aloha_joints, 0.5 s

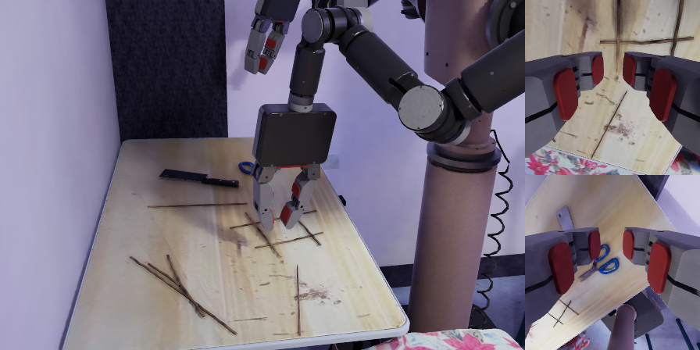R joints -23 118 -86 104 -43 -147 -157, 430 -420 260, 32 -2 -95, -67 -72 -21, 36. L joints -137 -108 143 -76 -26 106 13, 458 131 75, 14 -12 -98, -97 -21 -11, 32. Camera 632 1169 659, -13 -90 -41, -99 14 0
[-2.387, -1.884, 2.499, -1.321, -0.458, 1.845, 0.235, 0.30, -0.398, 2.051, -1.504, 1.810, -0.757, -2.566, -2.739, 0.34]

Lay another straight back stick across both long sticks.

[-2.386, -1.883, 2.499, -1.321, -0.458, 1.847, 0.235, 0.35, -0.398, 2.051, -1.504, 1.810, -0.757, -2.566, -2.739, 0.34]
